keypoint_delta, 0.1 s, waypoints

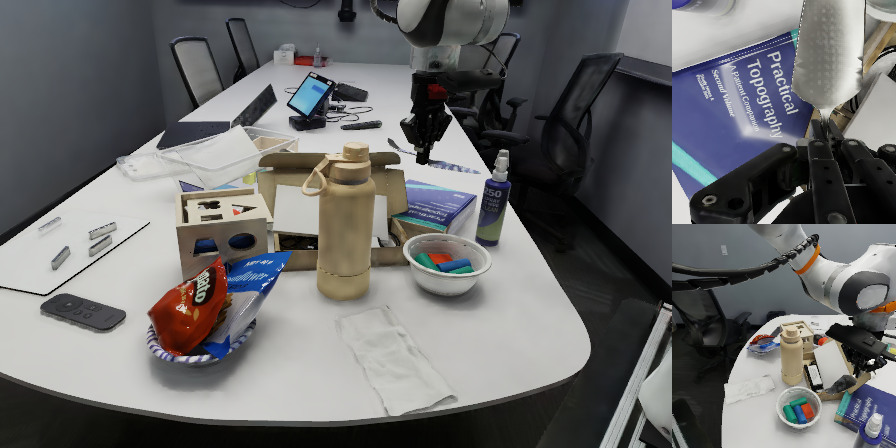R 185 276 890, 1 100 0, -78 1 -62, 7. Camera 457, 1 44 90, 100 -3 0

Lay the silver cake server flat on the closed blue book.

R509507563500501489510500496
